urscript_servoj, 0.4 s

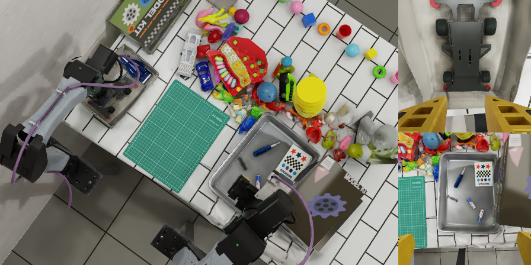R joints -12 77 99 -83 -7 -10, 278 -268 318, 47 2 -88, 1 -100 -1, 93. L joints 7 86 60 -64 0 11, 246 261 98, 0 0 -100, -6 -100 0, 31. Camera 213 -105 1422, 8 5 -100, 60 -80 1
servoj([-0.2043, 1.3489, 1.7197, -1.4566, -0.1142, -0.1830]) # right
rq_move(0) # right
servoj([0.1245, 1.5045, 1.0465, -1.1142, -0.0082, 0.1876]) # left
rq_move(169) # left

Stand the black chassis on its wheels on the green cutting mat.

servoj([0.1147, 1.5471, 0.9465, -0.9641, -0.0014, 0.1778]) # left
rq_move(100) # left
